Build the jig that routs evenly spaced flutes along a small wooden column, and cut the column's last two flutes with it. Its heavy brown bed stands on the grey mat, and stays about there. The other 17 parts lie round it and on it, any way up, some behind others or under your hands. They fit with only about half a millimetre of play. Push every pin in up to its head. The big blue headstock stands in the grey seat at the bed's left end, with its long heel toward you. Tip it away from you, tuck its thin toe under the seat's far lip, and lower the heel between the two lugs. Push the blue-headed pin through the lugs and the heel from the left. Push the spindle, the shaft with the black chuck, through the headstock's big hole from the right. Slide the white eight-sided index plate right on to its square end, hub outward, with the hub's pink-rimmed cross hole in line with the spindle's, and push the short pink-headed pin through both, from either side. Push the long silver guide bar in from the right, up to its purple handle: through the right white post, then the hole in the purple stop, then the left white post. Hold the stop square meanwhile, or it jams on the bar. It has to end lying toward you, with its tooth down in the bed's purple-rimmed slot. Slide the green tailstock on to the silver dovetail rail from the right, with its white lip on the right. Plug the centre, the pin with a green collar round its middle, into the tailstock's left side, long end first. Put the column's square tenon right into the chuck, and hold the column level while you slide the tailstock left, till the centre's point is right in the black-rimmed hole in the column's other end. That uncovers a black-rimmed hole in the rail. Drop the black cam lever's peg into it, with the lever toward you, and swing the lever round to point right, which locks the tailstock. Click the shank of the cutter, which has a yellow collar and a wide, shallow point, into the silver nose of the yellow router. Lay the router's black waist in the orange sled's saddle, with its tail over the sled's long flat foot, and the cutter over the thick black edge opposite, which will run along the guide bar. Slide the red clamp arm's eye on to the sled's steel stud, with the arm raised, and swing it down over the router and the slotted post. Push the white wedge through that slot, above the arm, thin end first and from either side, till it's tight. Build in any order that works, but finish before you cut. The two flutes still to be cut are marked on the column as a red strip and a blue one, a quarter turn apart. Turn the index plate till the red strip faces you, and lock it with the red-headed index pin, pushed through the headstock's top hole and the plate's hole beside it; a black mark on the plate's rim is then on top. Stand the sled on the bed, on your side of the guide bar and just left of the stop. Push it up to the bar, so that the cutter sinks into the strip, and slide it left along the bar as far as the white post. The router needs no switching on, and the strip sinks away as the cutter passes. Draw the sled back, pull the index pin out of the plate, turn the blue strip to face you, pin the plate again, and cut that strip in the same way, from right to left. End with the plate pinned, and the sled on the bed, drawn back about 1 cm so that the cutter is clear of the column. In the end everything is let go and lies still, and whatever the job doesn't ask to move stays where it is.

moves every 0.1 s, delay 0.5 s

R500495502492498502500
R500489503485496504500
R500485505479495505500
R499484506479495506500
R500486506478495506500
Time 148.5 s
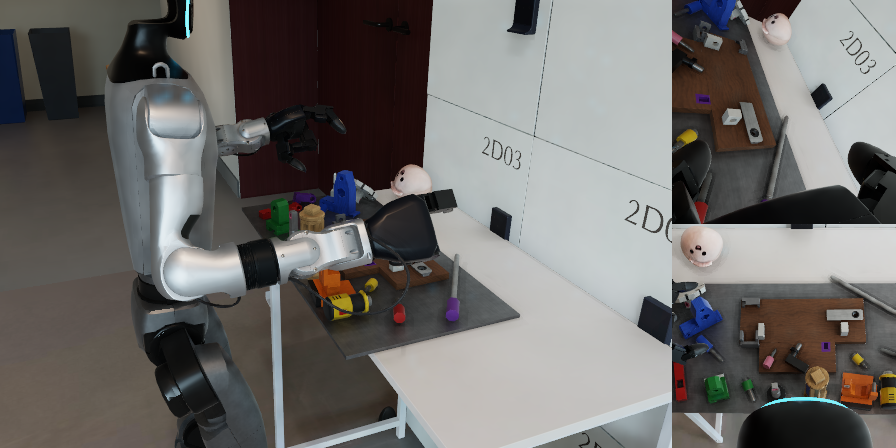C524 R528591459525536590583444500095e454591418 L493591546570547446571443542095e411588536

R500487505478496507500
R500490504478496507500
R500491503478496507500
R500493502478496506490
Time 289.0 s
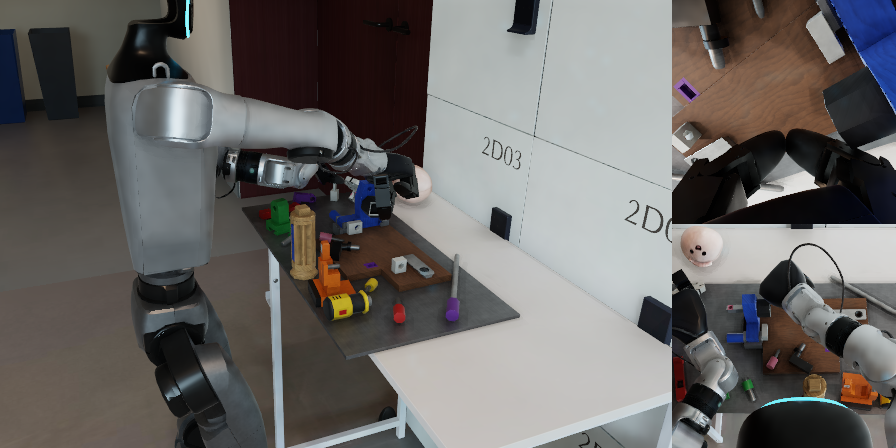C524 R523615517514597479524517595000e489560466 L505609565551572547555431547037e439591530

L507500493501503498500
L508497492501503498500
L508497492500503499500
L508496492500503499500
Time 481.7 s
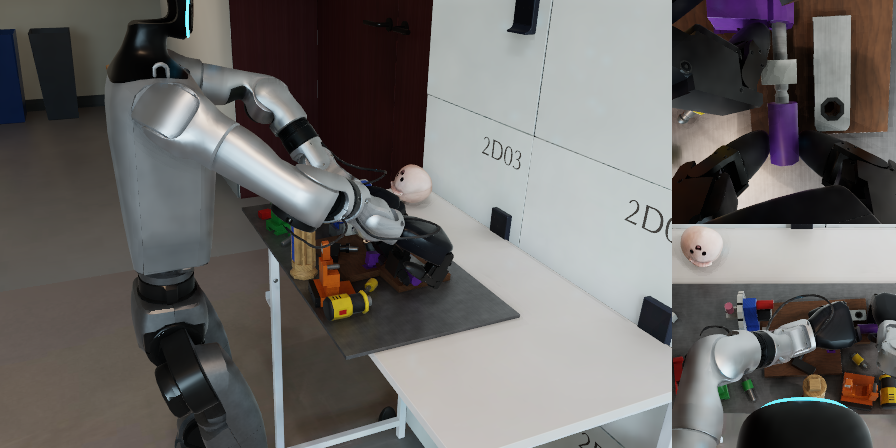C524 R532625475489597520593502537017e490571432 L519624493526595516545502411012e469561521

R493501511503496502490
R494500510503497502490
R494500510503497502490
R494501509503497502490
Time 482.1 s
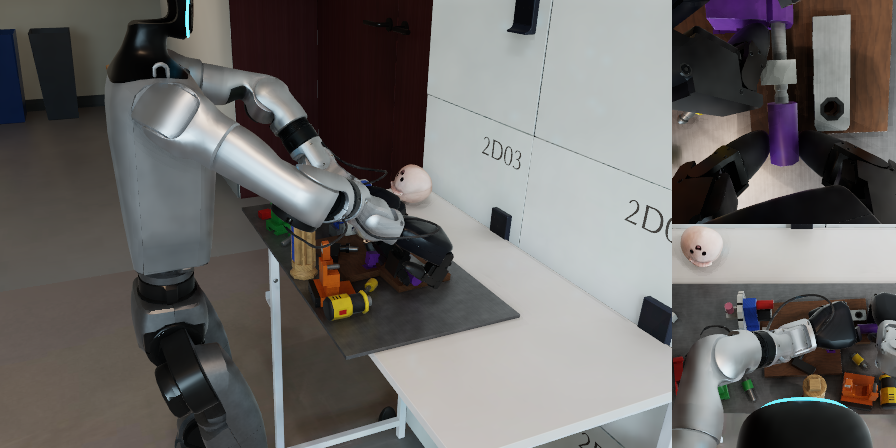C524 R532625475490597520593502537017e490571432 L519624493526595516545503411012e469561521

R494501509503497502490
R494500509503497502490
R494500509503497502490
R494500509503497502490
R494501509503497502490
R494501509502497502490
R494501509502497502490
R494501509502497502490
R496500505502497502490
R498500502502497502490
R499500500502497502490
R500501498
R500501496 L501500500502499500491
R501501495 L501500500503499501491
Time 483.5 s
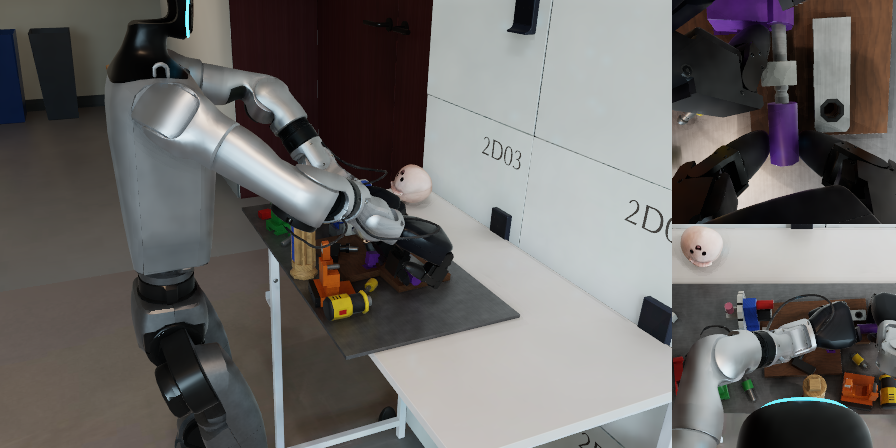C524 R532625475489597520593502538017e490571432 L519624493526595516545503410012e469561521

R501500495498501505490 L501499501502500501491
R500500496495501509490 L501499501501502500491
R500501496498501503490 L500499501498502499491
R500501497502502495490 L500500501497502498491
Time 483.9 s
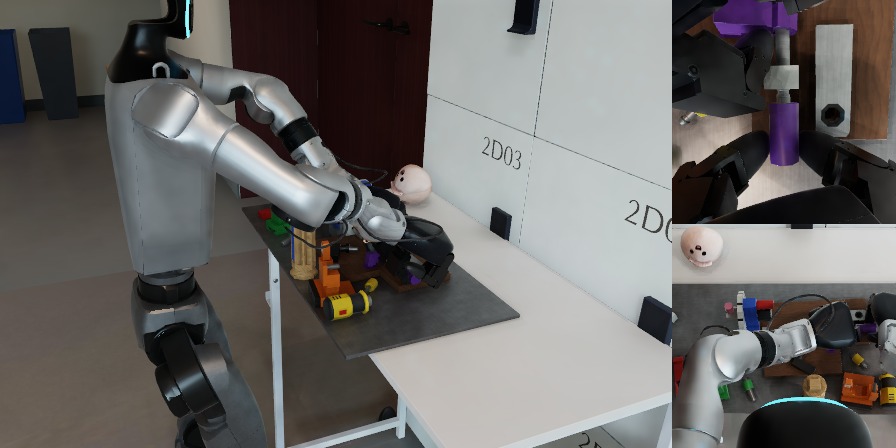C524 R532625476487597522591503540017e490570432 L518624493526595516544503410012e469561521

R501500498505501489490 L501499501497499498491
R501500498505501488490 L501499501498497499491
R500500499501501497490 L501500500500496500491
R500500499497501505490 L501500500502496501491
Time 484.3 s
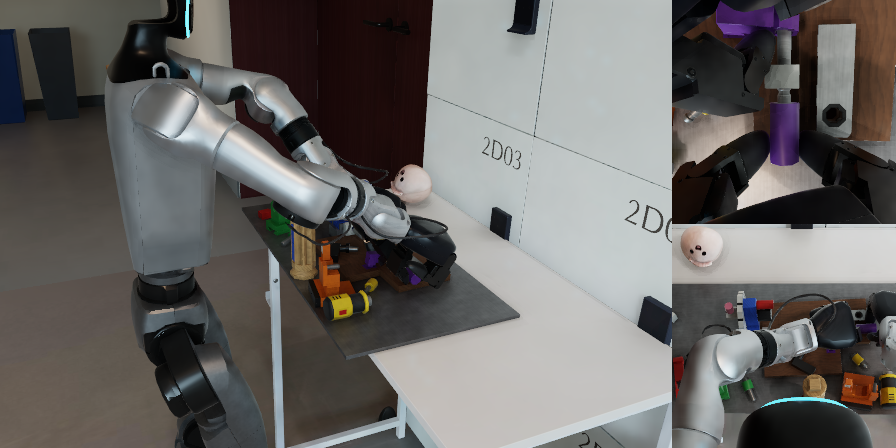C524 R531625476482596520591508541017e490570432 L519624493525595517544505410012e469561520

R499501499494501512490 L501500501503498501491
R499500499494501513490 L500500501503500501491
R499501499499501502490 L500500500501503500491
R499501500505501490490 L500500501500504500491
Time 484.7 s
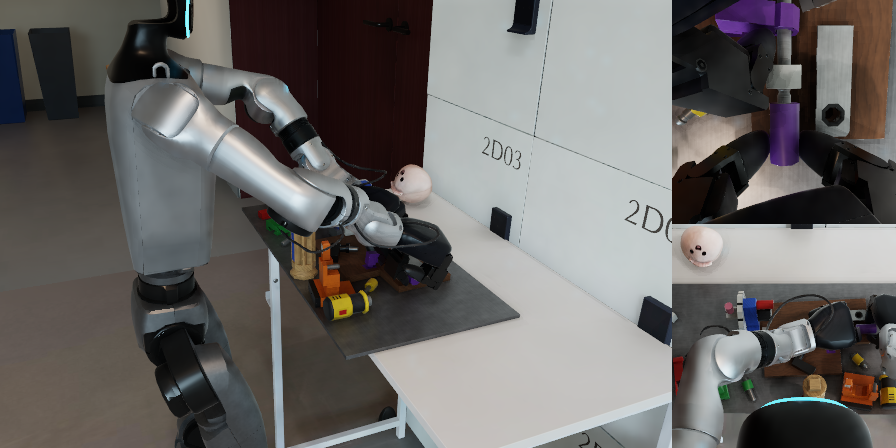C524 R531625476493596525591496541017e489571431 L519624493527595515544502410012e469561521

R499500501504501492490 L500500501499502500491
R499499501500500500490 L500500501499499500491
R499500500498500504490
hold
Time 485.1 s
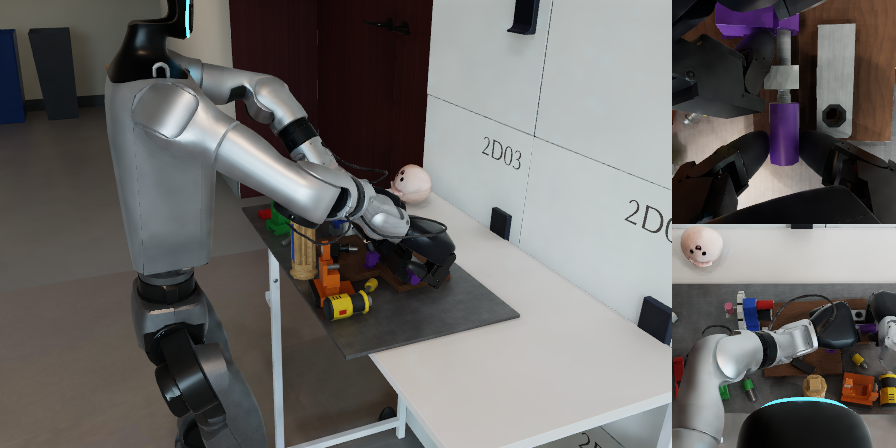C524 R531625476483596520591508541017e490570432 L519624493526595518545504411012e469561520

hold
hold
hold
R499500499498501505490
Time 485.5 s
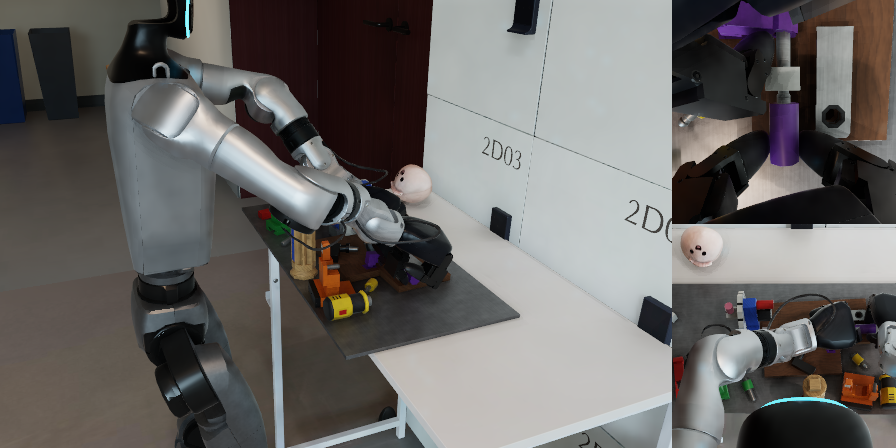C524 R531625476488597523591502540017e490571431 L519624493526595517543504410012e469561520

R498500500496501509490
R498501500498501503490 L501500500501499500491
R499501500502500495490 L501500501503499501491
R499500501505500489490 L500500501502500500491
R499500502506500488490 L500500501501503500491
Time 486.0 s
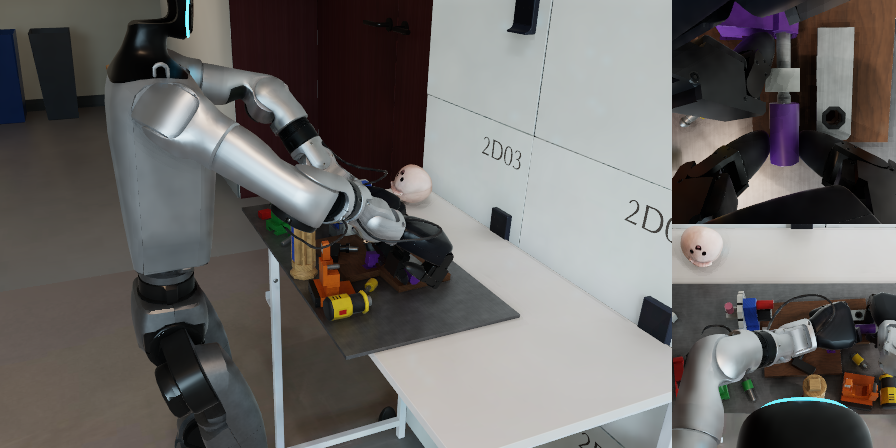C524 R531625476486597522591504541017e490571432 L518624493526595516544504410012e469561520

R498500502502500497490 L500500501498503499491
R498500502498499506490 L500500501497502498491
R497501502495499512490 L501500501498499498491
R497501502495500513490 L500500501499497499491
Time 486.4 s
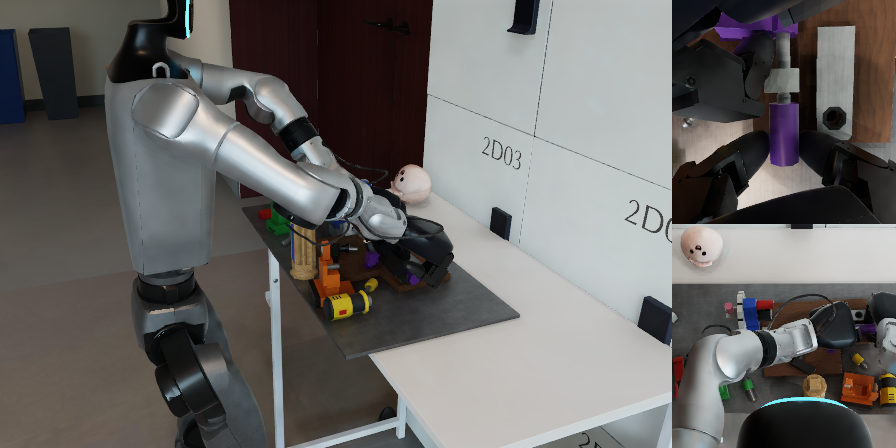C524 R531625476487597521592504540017e490570433 L519624493525595517545504411012e469561520

R497501503499500504490 L500500500501497500491
R498501503503500496490 L500500500503497501491
R498500504506499489490 L500500500504499501491
R498500504507499488490 L500500500504502501491
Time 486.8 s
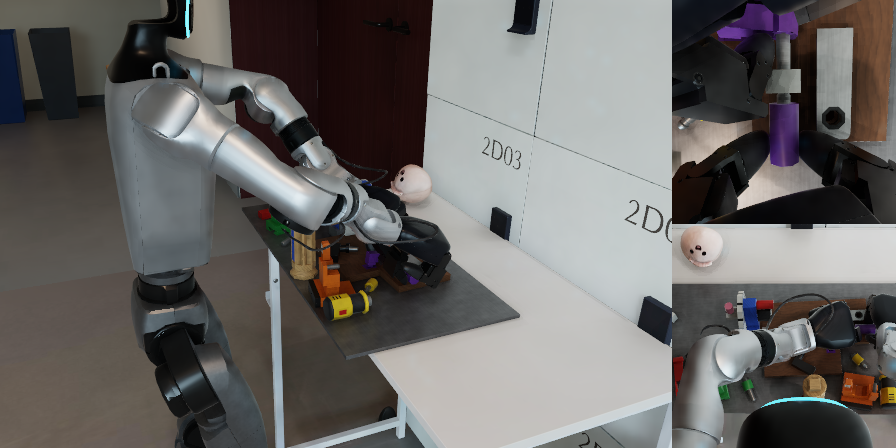C524 R531625476489597522592502540017e490571432 L519624493526595515544502410012e469561521

R497500504501499499490 L500500500502504501491
R497499504496499511490 L500500500500506500491
R497501503496499509490 L500500500499503499491
R497501503501499501490 L501500500500500499491
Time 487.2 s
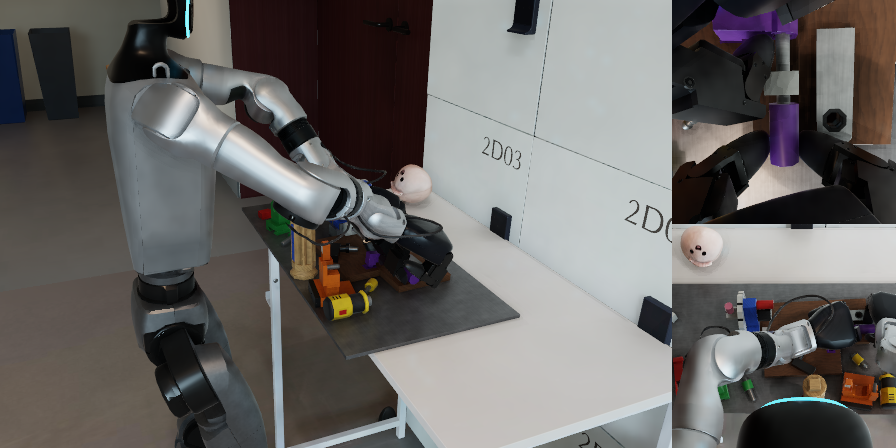C524 R531625476486597521592504539017e490570433 L519624493526595516546503411012e469561521

R498500504503499497490
R498500503
R497500503
R497500503
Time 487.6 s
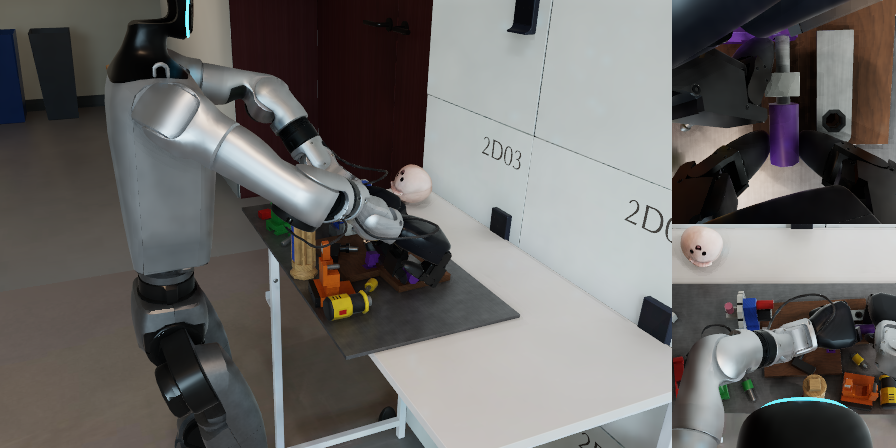C524 R531625476486597521592504539017e490571433 L519624493525595516544504410012e469560520

R497500503
R497500503
R498500503
R498500503
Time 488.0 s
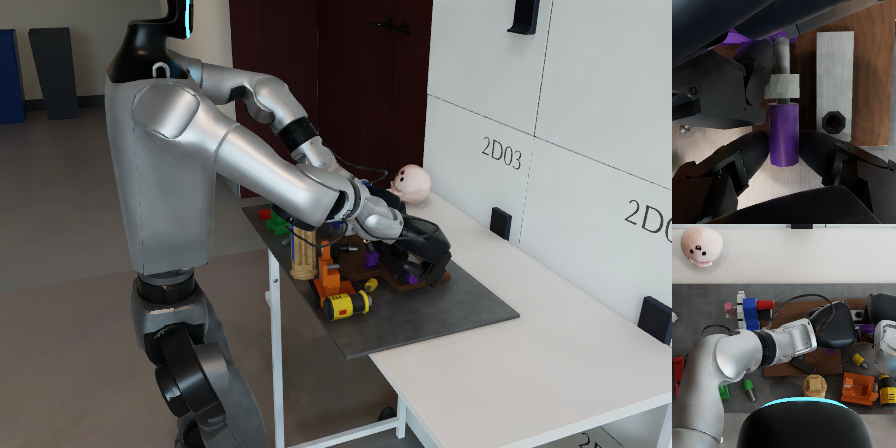C524 R531625477488597521592503539017e490571433 L518624493526595516544503410012e469561521

R498500503
R498500503
R498500503
R498500503
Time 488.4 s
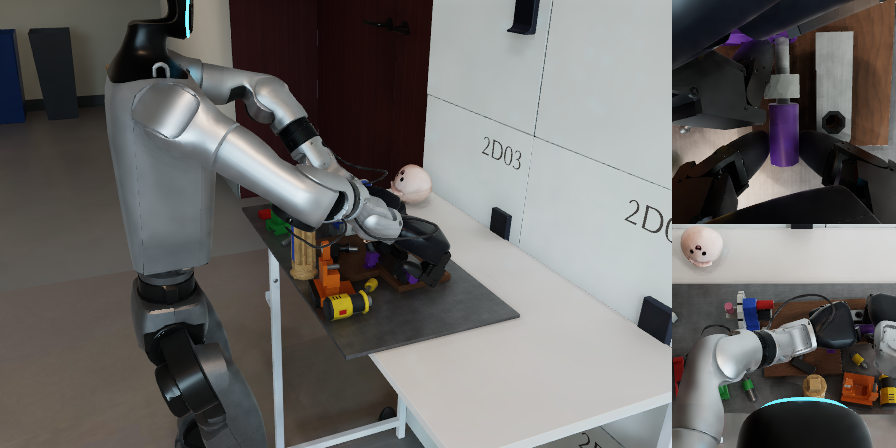C524 R531625477488597522592502539017e490571433 L518624493526595516544503410012e469561521

R498500503
R498500502498499506490
R497499501496499512490
R498500501499499505490 L500500500502499500491
R498500501503499495490 L500500500504499501491
R499499502507500487490 L500500500503501501491
R498500503507500486490 L500500500501504500491
R498500503502500496490 L500500501497504498491
R498499503497499507490 L501500501496503497491
R497500502494499514490 L501500501497499498491
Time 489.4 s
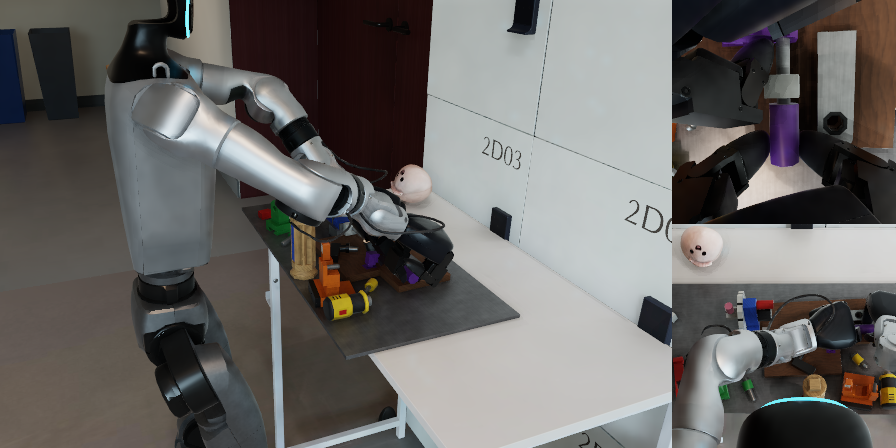C524 R531625477484597520592506540017e490570433 L518624493525595518545504411012e469561520

R497500503494499516490 L501500501498496499491
R497501503499500505490 L501500501501495500491
R498500504504500495490 L501500500504495501491
R499500504507499487490 L501500500505499501491
